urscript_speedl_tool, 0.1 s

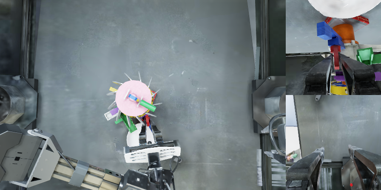R 297 479 -84, -39 90 -18, 3 21 98, 42. L 15 607 -51, -11 71 70, -99 -2 -13, 6. Camera 721, 0 100 6, 100 0 0

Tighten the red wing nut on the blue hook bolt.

speedl(in_tool([0.000, 0.000, 0.000, 0.00, 0.00, 0.00]), a=5) # right
rq_move(75) # right
speedl(in_tool([0.000, 0.000, 0.000, 0.11, -0.01, 0.08]), a=5) # left
rq_move(255) # left
